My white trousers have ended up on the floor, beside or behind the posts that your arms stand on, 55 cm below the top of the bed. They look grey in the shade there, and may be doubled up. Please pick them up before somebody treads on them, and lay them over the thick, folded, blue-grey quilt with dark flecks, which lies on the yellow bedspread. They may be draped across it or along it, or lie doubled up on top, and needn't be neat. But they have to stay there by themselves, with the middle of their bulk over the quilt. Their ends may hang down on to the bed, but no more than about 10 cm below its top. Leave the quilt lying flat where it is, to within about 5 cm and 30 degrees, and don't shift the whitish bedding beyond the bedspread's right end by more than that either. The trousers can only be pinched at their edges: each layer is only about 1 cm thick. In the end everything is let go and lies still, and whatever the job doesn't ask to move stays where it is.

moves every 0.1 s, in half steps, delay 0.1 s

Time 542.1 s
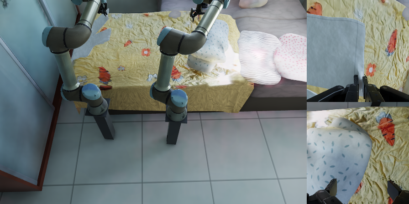C558 R586774595500600500400500496088 L410777618543590508588456516009

L571526500501500494491
L546518498
L534514498
L516504499
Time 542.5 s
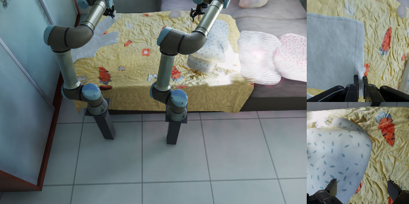C558 R586774595500600500400500496088 L422781618546589509587453516009

L508502499
hold
hold
hold
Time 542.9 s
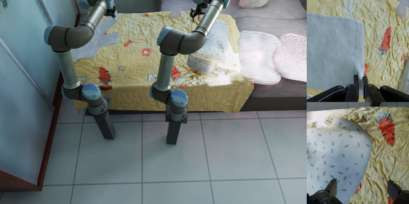C558 R586774595500600500400500496088 L423782618546588509587453516009

hold
L508508501
L518514501
L537528502500502498491
L549538504
